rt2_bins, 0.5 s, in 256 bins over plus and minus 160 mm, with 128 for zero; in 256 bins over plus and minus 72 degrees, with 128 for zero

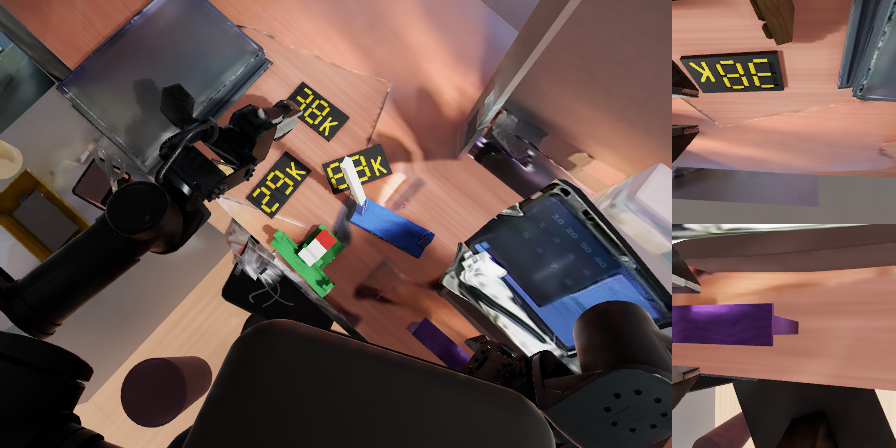R 154 -162 131, 6 16 -98, -91 40 1, 56. L 450 205 106, 75 -34 -56, 51 -23 83, 21. Camera 154 28 853, 19 6 -98, 31 -95 0

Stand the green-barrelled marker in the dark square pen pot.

0 128 128 129 128 128 128 121 128 128 128 128 128 128 201
